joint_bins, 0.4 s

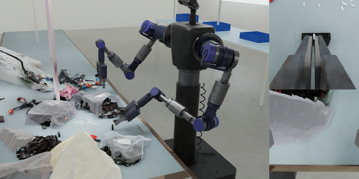R joints 119 -70 -68 -105 12 138 -5, 421 -467 123, 1 0 -100, 1 -100 0, 90. L joints 75 97 -37 -91 32 74 -56, 462 44 42, 74 -20 -65, -27 -96 0, 2. Camera 941 1674 883, -32 -88 -34, -94 34 0

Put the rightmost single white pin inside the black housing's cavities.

128 128 128 128 128 128 128 254 123 125 135 130 124 130 121 0
